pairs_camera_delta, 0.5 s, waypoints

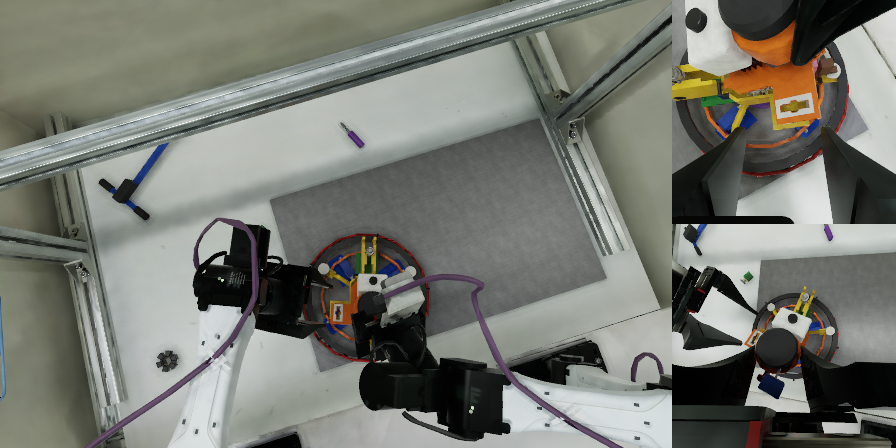R 61 146 767, -38 -57 72, 92 -33 23, 63. L -29 141 803, 44 23 87, -18 97 -17, 63. Camera 956, 0 -19 -98

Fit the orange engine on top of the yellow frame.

R: position x=-1 y=-6 z=+6 rotation rx=+0.1 ry=-0.3 rz=-0.2 grip=-41 | L: position x=+0 y=+0 z=+0 rotation rx=+0.0 ry=+0.1 rz=+0.0 grip=-1
